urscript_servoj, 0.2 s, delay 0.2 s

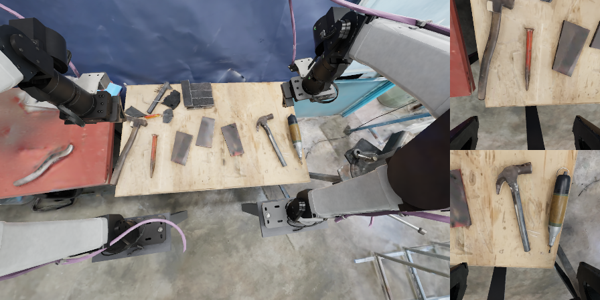R joints -7 97 72 -59 4 -12, 322 -290 314, 10 -8 -99, 8 -99 9, 83. L joints 6 94 69 -59 3 9, 308 267 315, 11 -4 -99, -5 -100 4, 72. Camera 55 -1 754, 29 -9 -95, -12 -99 6
servoj([-0.1208, 1.6864, 1.2532, -1.0241, 0.0700, -0.2028]) # right
rq_move(18) # right
servoj([0.1100, 1.6361, 1.2015, -1.0335, 0.0544, 0.1598]) # left
rq_move(49) # left

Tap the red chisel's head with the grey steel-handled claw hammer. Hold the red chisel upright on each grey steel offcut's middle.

servoj([-0.0819, 1.8963, 1.2122, -0.8614, 0.1446, -0.2155]) # right
rq_move(35) # right
servoj([0.0705, 1.8252, 1.1279, -0.8593, 0.0234, 0.1339]) # left
rq_move(72) # left
